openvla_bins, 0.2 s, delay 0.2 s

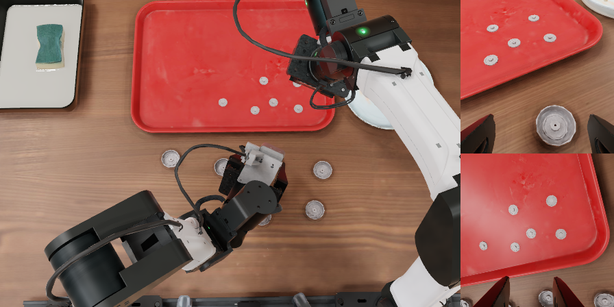R 131 -134 828, -15 -1 99, 92 37 15, 31. L 64 14 905, 37 -61 70, 90 42 -11, 66. Camera 913, 0 -30 -95

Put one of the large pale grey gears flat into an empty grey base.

118 131 148 112 136 130 79 128 128 127 129 128 128 173
